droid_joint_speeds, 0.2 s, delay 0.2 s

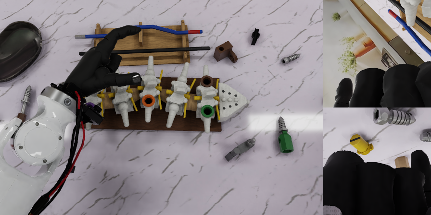R joints -128 -41 101 -91 -30 -10 -7, 356 -438 56, 31 59 -74, -86 50 4, 31, tips -20 -122 209, -9 -158 202, -24 -125 103, -9 -127 94, 10 -120 89. L joints 94 -64 -68 -93 15 -9 1, 450 58 151, 5 -100 -3, 99 6 -16, 94, tips -54 94 199, -40 216 196, -15 136 94, 0 136 82, 16 127 79. Camera 151 -2 700, 35 2 -93, 0 -100 -2

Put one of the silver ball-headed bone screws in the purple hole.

[-0.01, 0.01, 0.01, 0.05, -0.06, 0.03, -0.03, 0.68, 0.000, 0.000, 0.000, 0.000, 0.000, 0.000, 0.000, 0.000, 0.000, 0.000, 0.000, 0.000, 0.000, 0.000, 0.000, 0.00, 0.00, 0.00, 0.00, 0.00, 0.00, 0.00, 0.00, 0.000, 0.000, 0.000, 0.000, 0.000, 0.000, 0.000, 0.000, 0.000, 0.000, 0.000, 0.000, 0.000, 0.000, 0.000]
